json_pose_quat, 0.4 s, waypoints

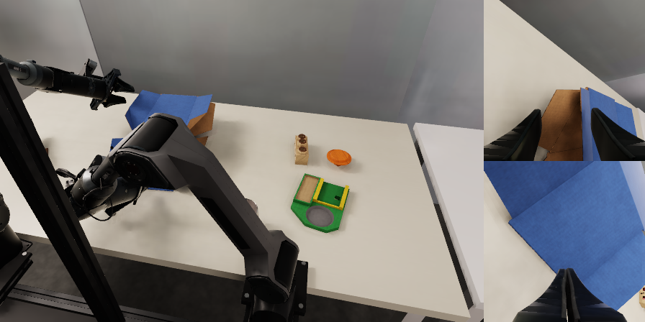R 228 60 50, 82 -8 -56, 44 -54 72, 0. L 529 242 121, 69 -52 -50, 7 -64 76, 48. Camera -316 -294 630, 75 15 -64, 20 -98 1
{"right": {"position": [0.228, 0.060, 0.050], "rotation": [0.256, 0.785, 0.408, 0.390], "gripper": 0.000}, "left": {"position": [0.529, 0.242, 0.121], "rotation": [0.378, 0.846, 0.189, 0.325], "gripper": 0.048}}

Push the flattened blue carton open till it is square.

{"right": {"position": [0.232, 0.067, 0.035], "rotation": [0.177, 0.837, 0.299, 0.422]}, "left": {"position": [0.550, 0.196, 0.110], "rotation": [0.390, 0.841, 0.173, 0.332]}}
